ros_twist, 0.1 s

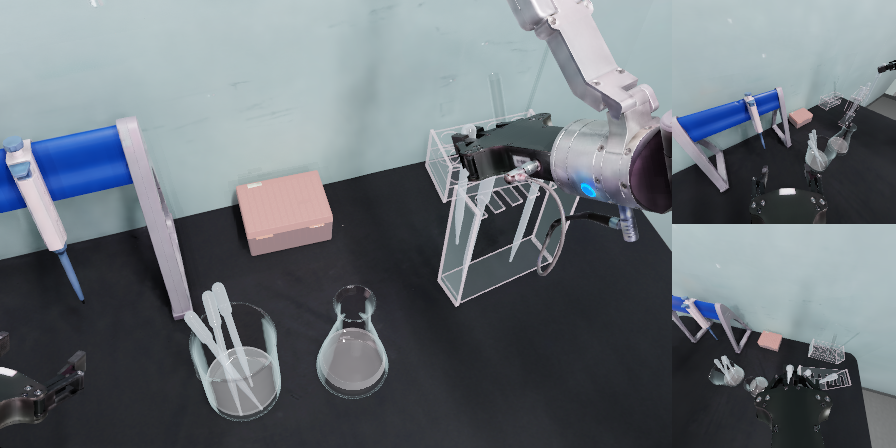R 589 -158 327, 77 26 -59, 33 -95 1, 9. L 514 256 224, 76 -40 -51, -46 -89 0, 68. Camera 166 62 799, 60 -13 -79, -22 -98 0

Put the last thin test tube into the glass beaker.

right_twist: {linear: {x: 0.011, y: 0.101, z: -0.011}, angular: {x: -0.05, y: 0.13, z: 0.06}}
right_gripper: {position: 0.007}
left_twist: {linear: {x: 0.000, y: 0.000, z: 0.000}, angular: {x: 0.00, y: 0.00, z: 0.00}}
left_gripper: {position: 0.069}
